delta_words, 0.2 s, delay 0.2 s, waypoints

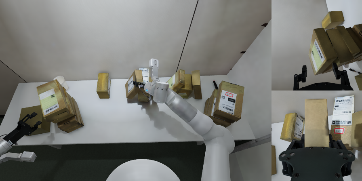R -13 764 491, -38 67 63, 91 41 11, 43. L -510 685 246, 43 33 84, -15 94 -29, 60. Camera 1030, -4 87 50, 100 4 0

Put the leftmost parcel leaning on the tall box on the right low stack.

R right 30 up 40 near 30 tipaway 2 ccw 3 tipleft 2 close 43 L left 1 down 3 tipaway 0 open 1
